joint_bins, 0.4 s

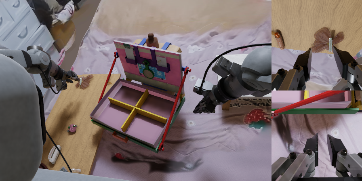R joints -99 -36 45 108 78 -14 -35, 441 -188 225, 17 49 -86, 94 -34 0, 17. L joints 121 53 -43 -75 25 -21 7, 654 424 156, 49 2 -87, -20 98 -8, 34. Camera 1 -193 860, 61 29 -74, 19 -96 -22

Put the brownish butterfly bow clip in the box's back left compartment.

114 128 127 107 121 143 118 45 150 141 120 155 106 127 146 84
